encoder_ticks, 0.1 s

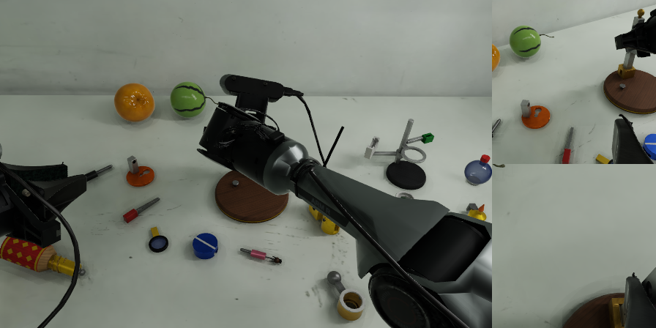R joints 40 150 -136 -48 59 73, 551 -4 91, 74 -19 -65, -26 -97 0, 14. L joints 14 77 -32 74 -47 -50, 354 223 197, 79 -53 -31, -56 -83 1, 26. Camera 18 28 527, 74 -2 -67, -1 -100 1
2507,3751,498,1507,2714,2879,14,2209,2925,1685,2891,1509,1479,26

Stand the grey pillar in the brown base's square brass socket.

2508,3751,498,1506,2715,2878,27,2209,2925,1686,2892,1509,1479,26
